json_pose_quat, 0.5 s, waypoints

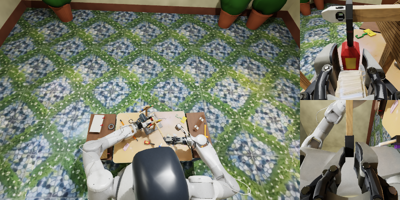R 296 -110 201, 0 100 1, 0 1 -100, 14. L 484 -13 133, 49 -87 -1, -87 -49 1, 37. Camera 40 28 1324, 46 -1 -89, 3 -100 2
{"right": {"position": [0.296, -0.110, 0.201], "rotation": [0.711, -0.703, 0.002, 0.000], "gripper": 0.014}, "left": {"position": [0.484, -0.013, 0.133], "rotation": [0.357, 0.616, -0.355, 0.607], "gripper": 0.037}}

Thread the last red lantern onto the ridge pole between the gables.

{"right": {"rotation": [0.711, -0.704, 0.002, 0.000], "gripper": 0.000}, "left": {"position": [0.463, 0.032, 0.125], "rotation": [0.357, 0.615, -0.356, 0.607], "gripper": 0.044}}
